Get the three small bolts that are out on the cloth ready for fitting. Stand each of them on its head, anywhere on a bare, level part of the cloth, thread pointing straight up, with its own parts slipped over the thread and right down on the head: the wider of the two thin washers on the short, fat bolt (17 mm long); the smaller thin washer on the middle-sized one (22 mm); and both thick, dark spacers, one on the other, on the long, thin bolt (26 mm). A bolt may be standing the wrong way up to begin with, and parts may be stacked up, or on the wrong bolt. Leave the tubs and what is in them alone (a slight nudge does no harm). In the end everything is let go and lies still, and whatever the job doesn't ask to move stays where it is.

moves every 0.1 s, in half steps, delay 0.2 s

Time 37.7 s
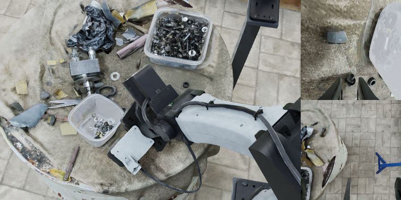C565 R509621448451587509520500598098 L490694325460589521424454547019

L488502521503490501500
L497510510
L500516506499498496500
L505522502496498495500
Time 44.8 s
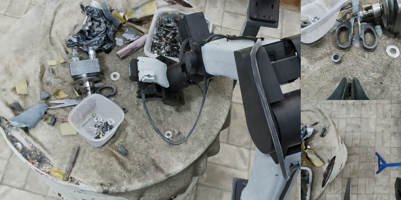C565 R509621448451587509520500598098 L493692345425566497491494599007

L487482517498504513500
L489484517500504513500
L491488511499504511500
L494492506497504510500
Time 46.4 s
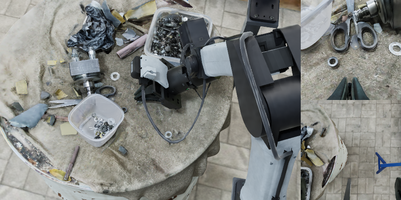C565 R509621448451587509520500598098 L492694345421561495495502600007

L499490509
L499490509
L499492509
L498492507
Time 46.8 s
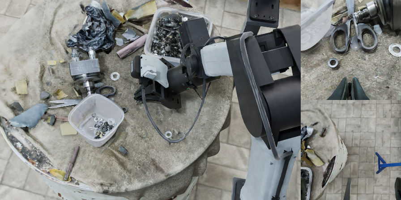C565 R509621448451587509520500598098 L492694346421561495495501600007

L499494504
hold
hold
hold
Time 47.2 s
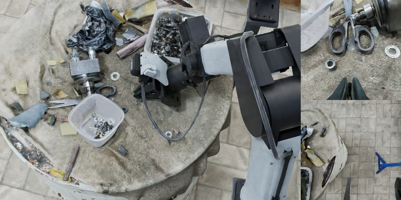C565 R509621448451587509520500598098 L491693346420560496495501600007

L500502500
L502508499
L502512499
L502514499
L501516497
L501516496
L502516493
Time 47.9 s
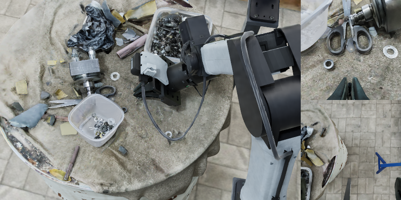C565 R509621448451587509520500598098 L491693347420560497496499600007

L502516493
L502516493
L502516493
L501516491
L503516490
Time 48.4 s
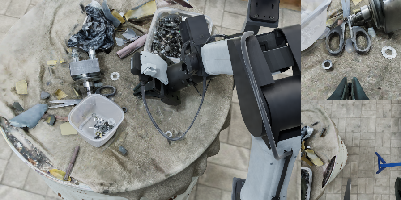C565 R509621448451587509520500598098 L491693348420560497496498600007

L502516489
L502516489
L503512490
L502508493
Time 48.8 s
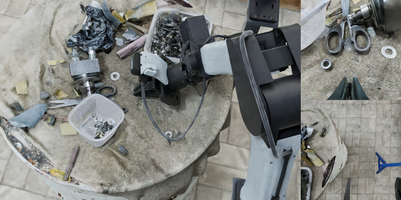C565 R509621448451587509520500598098 L491694347420560497496499600007

L501504496
hold
hold
hold
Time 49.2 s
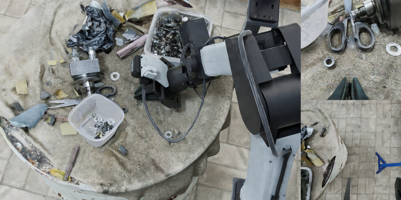C565 R509621448451587509520500598098 L492695346420560496496501600007

hold
L500500500500500500524
L500500500500500500524
L500500500500500500513
hold
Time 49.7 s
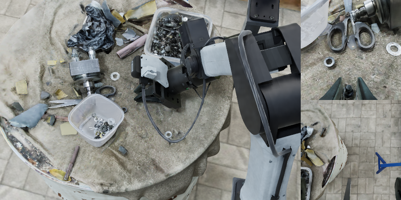C565 R509621448451587509520500598098 L492695346420560496496500600030

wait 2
L497484510504500501500
L494470519510500503500
L496460518511500502500
L496450518514500504500
L487436517513498495500
L480426515515496488500
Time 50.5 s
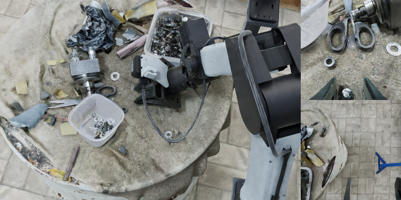C565 R509621448451587509520500598098 L492695346420560496496500600030

L472434516517492477495
L463446510519488468495
L465462504517488463494
L468472505515488459500
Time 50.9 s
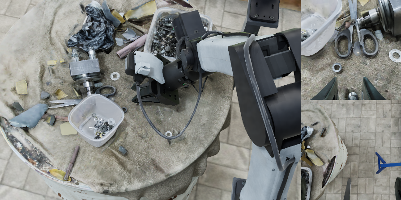C565 R509621448451587509520500598098 L489690344427568491491503600026

L473480507515488459500
L472486512514490459500
L484504510510494469500
L497518510505500479500
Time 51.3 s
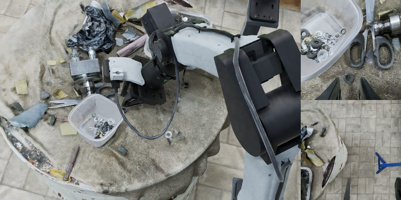C565 R509621448451587509520500598098 L484688340444582486482504598023

L504522507502504487500
L504516505501504491500
L501514502502502493500
L501516497500502494500
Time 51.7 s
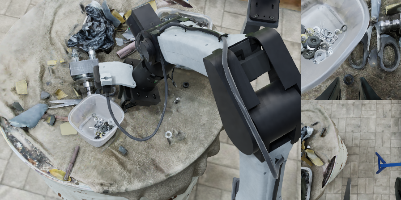C565 R509621448451587509520500598098 L484692340451586487481504598023

L504520492498502494500
L505522490496502493500
L503518490497500492500
L500512494
